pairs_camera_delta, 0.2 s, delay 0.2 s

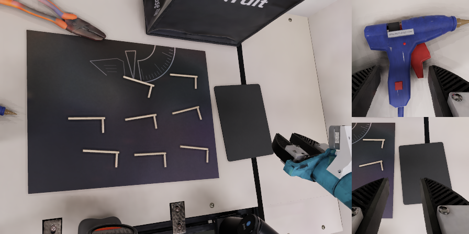R 238 49 691, -40 -46 79, 89 -1 45, 39. L -407 27 590, -30 -14 94, 86 38 33, 63. Camera 720, 43 -19 -88

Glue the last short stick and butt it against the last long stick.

R: grip=+1 | L: position x=+30 y=+5 z=-65 rotation rx=+0.6 ry=+0.4 rz=-0.1 grip=+1
